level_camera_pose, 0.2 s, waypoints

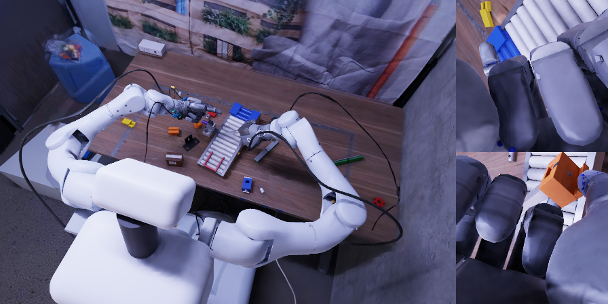R 95 1044 720, 7 58 81, 97 -22 8, 21, tips -48 -149 238, -46 -179 239, -19 -135 144, 4 -133 146, 21 -137 140. L -42 992 775, 85 32 -43, -5 85 53, 50, tips -86 136 218, -86 197 218, -35 142 114, -14 142 110, 7 145 107. Camera 1221, 0 86 51, 100 0 0
R524761430507558581597478508021t500500500i500500500m500500500r500500500l500500500 L489748444585532457495585553050t500500500i500500500m500500500r500500500l500500500

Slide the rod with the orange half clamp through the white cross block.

R524761430507558581597478508000 L494747441577540450499579561053t500501500
